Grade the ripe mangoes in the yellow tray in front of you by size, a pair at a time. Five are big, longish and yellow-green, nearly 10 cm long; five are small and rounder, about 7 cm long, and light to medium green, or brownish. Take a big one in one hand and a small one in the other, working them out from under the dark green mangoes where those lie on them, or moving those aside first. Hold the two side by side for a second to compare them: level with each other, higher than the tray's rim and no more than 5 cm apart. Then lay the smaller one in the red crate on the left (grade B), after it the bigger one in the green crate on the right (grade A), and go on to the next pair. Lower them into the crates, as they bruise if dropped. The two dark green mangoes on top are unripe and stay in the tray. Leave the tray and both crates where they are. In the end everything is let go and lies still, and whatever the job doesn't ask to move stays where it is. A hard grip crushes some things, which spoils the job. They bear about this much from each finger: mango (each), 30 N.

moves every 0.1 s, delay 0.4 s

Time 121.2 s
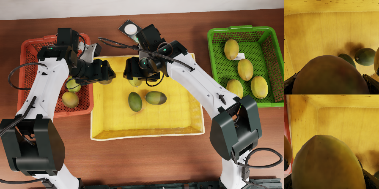C570 R485688337450586510586549512060 L463687337548586517587451497065

R500502500
R500502500
hold
hold
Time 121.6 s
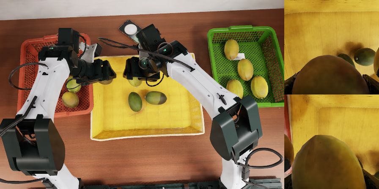C570 R485687337449586510586550512060 L463687337549586517587451497065

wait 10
R509501503500501499500 L492501505501501503500
R517501505500502497500 L484501510501501506500
R528501508500502496500 L474500517503502509500
R533500509501502495500 L465497523506503513500
R536498511503501495500 L458495526507503515500
R536496510503501495500 L455496525507503516500
R536494508504500495500 L455497525507503517500
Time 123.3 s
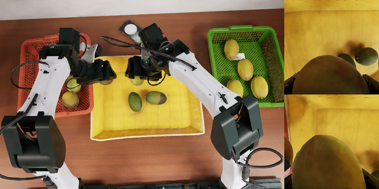C570 R488688338450586510587549509060 L463688337548587514588452497065

R536492508505500495500 L455497523506503517500
R536490508505500495500 L455497523506503517500
R537488508505500495500 L454497523506503517500
R537488509505500494500 L454498523505503517500
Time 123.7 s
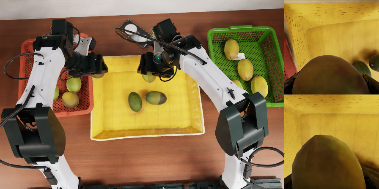C570 R499690342455588510589545505060 L454688344539591517592462493065

R536487510505500494500 L453499522505503518500
R535486511506500495500 L453502521505503518500
R535484513507500495500 L453505520504503518500
R535483514507500495500 L453509519504503518500
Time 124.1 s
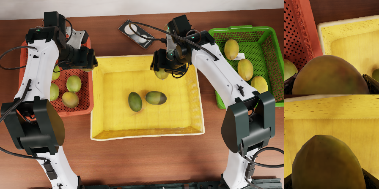C570 R510690345459590511591541502060 L443688351528594520596474489065

R535482515507500495500 L453513518505502518500
R534481517508500495500 L455518516505502518500
R534482517507500494500 L457521512504502518500
R534485516506500494500 L462531505501502518500
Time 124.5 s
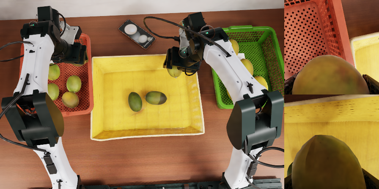C570 R522692347464593512593537498060 L433691358516596522598487485065

R534487517506500494500 L465539499499502517500
R535492516505500494500 L470542496497501514500
R536495515504500493500 L474540495496500510500
R536498515503500493500 L477533495497499507500
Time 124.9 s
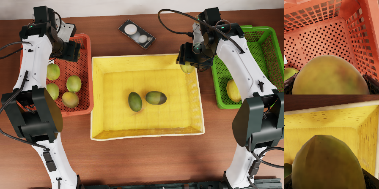C570 R534689351468594515594533496060 L424696365503595531598503482065

R536500515502500493500 L480528495497498506500
R536500515502500493500 L482521494498498505500
R536499515502500493500 L484517495498498505500
R536498515502500493500 L485514494498499505500
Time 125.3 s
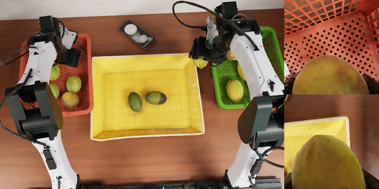C570 R545686355472594520595529495060 L420708366496595532597511479065

R536498515502500493500 L484512494498498505500
R537499515502500493500 L485510494498498504500
R537500515501500493500 L485509494498498504500
R537500514501500492500 L485507494498498504522
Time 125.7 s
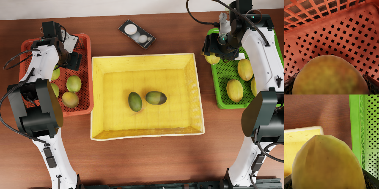C570 R556686359477595521596525492060 L419714366495595531597512479065

R537500514502500492500 L485507494498498504522
R537499514502501492500 L485507493497498504512
R537499513501501493500 L485507493497498504500
R538500514503501493500 L485500496497498504500
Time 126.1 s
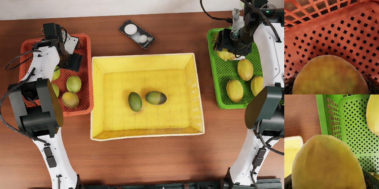C570 R568686363482596522597521489060 L419716367495595532597512479070

R538502514504501492500 L484493498497498504500
R538503513504501492500 L487481497498499504500
R537504515503501492500 L489471496500499504500
R537509514503501492500 L491466495502499503500
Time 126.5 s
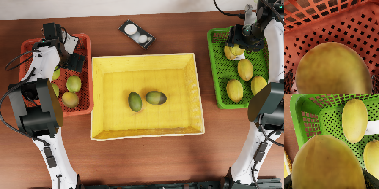C570 R579685366487596524598516486060 L418716367494595532597513479086

R537513513504501491500 L491459495503498503500
R535519510503501491500 L492451494504498504500
R533525505500501492500 L492447494506498504500
R528537499495501494500 L492445495507498504500
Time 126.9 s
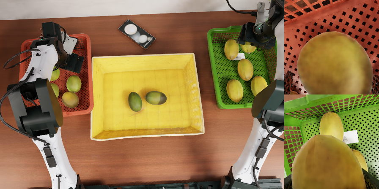C570 R591686370493596528598512484060 L418715364494596527597512478086

R525543499493502495500 L493447492507499504500
R521548498492502496500 L494452490505498503500
R517548497492501496500 L495455488504498503500
R513545497493500496500 L495460489503498503500
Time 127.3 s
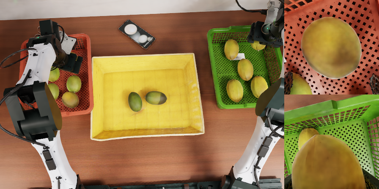C570 R601689374500594534598507481060 L418708360494597525597511478086

R510543497495500497500 L494460491504498503500
R507538496496500497500 L493465496505498503500
R505534494496500498500 L493469500506498503500
R504528494496499498500 L493472502506498503500
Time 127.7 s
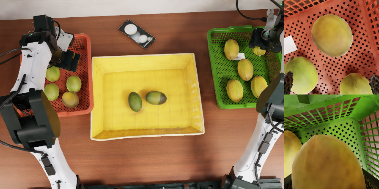C570 R607701375503595530598504479060 L419698357494596526597512478086

R503525495496499498500 L492474502505498503500
R503522495496499498500 L492474502505498503500
R503521495496500498500 L492474502505498503500
R503519495497500498500 L493477502505498503500
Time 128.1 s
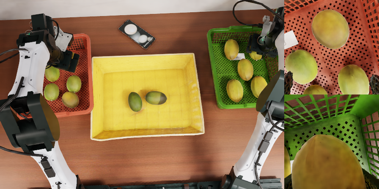C570 R608710375504596529598503478060 L419695355494597525597512478086

R503518496497500498500 L494485501504499503500
R503515495496500498522 L497494500
R503512496497500498522 L498501500
R503512496497499498512 L499504500
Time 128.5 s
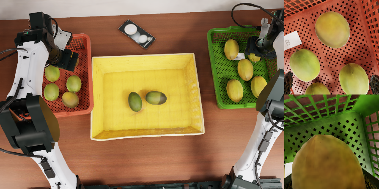C570 R609714375504596529598503479060 L419691356493596527597513479086

R503512496497499498500 L500504500
R503512495496500498500 L500504500
R502512495497500499500 L501504500
R501511496 L501504500
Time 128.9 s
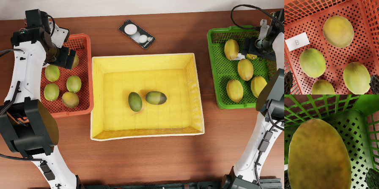C570 R609715375504596529598503479081 L417688356490595530597516480086

R501508497 L501504500
R502498499 L501504499
R503488501 L501504499
R503472498 L501504499
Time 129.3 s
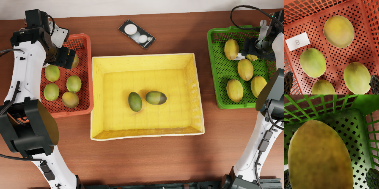C570 R609716375505596528598501479081 L417688356490595530597516480086

R503455499503501499500 L501504499
R502449499505500498500 L501504499
R501440499507500498500 L500504499
R500433499509500497500 L500504499
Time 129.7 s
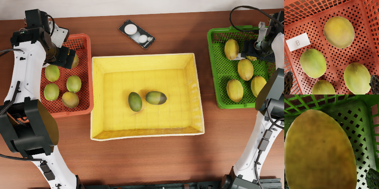C570 R609717373504597523598501479081 L417688356490595531597516480086

R500431500510500497500 L501504499
R500436500510500497500 L501504499
R500446498508500498500 L501503499
R500456500507500498500 L500503499
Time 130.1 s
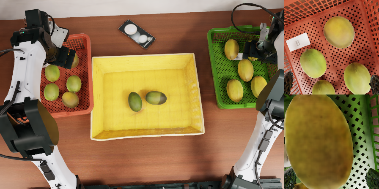C570 R608713368502598517598501479081 L417688356490595531597516480086

R500460501507499498500 L500502500
R499459502508499498500
R499456502508499498500
R499455501508500498500
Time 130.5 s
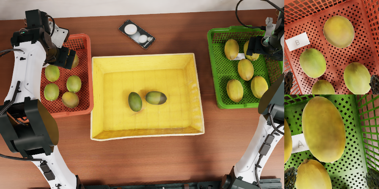C570 R608704367504598520598501479081 L417688356490595530597516480086

R499456501508500498500
R500456501508500498500
R500458502508500498500
R500460503508500498500
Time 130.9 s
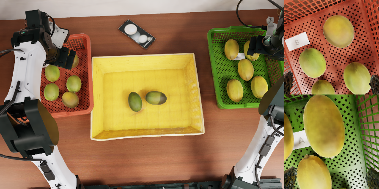C570 R608702366504598520598501479081 L417688356490595530597516480086

R500462505508500498500
R500462505508500498500
R501462506509500498500
R501463506509500498500
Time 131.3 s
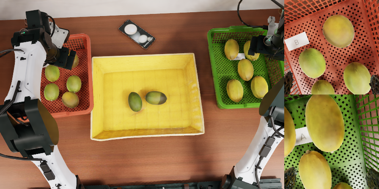C570 R608700365503598519598501479081 L417689356490595530597516480086

R501467505508500498500
R500477504505500499500
R500491501
R499503500
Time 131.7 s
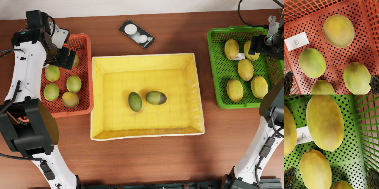C570 R608697365504598520598501479081 L417689356490595530597516480086

R499507499
R499506500
R499506500
R499506500
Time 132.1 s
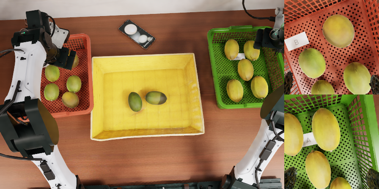C570 R608688366506596527598500479081 L417689356490595530597516480086

R499506500
R499506500
R499505500
R499505500
R500505500
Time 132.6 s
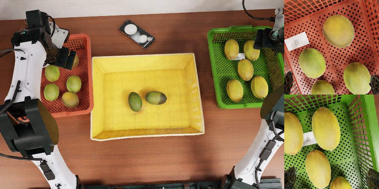C570 R608688366506596527598500479081 L417689356490595530597516480086

R500505500
R500505500
R500504500
R500502500
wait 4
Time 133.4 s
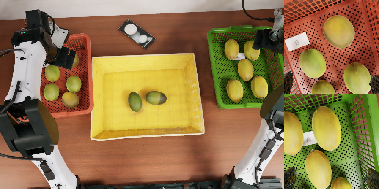C570 R608690366505596526598500479081 L417688356490595530597516480086

hold
hold
hold
hold
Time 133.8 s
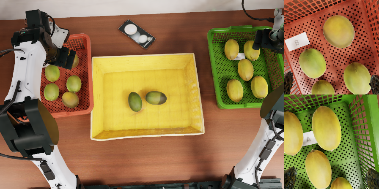C570 R608690366505596526598500479081 L417688356490595530597516480086

done
